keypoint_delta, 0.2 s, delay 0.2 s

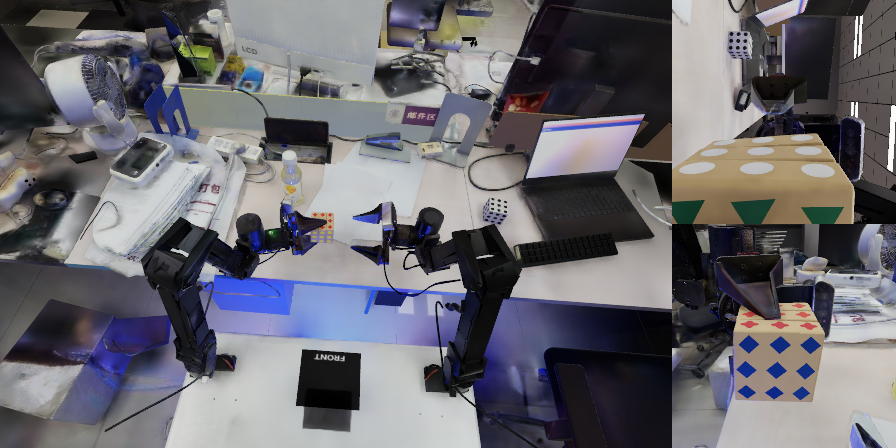R 73 785 495, -100 0 7, 7 1 100, 88. L -16 783 502, 96 2 28, 1 -100 2, 57. Camera 941, 2 83 55, 100 -3 0

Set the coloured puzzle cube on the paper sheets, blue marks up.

R469501504499496499499504499 L500500500499540499501458501
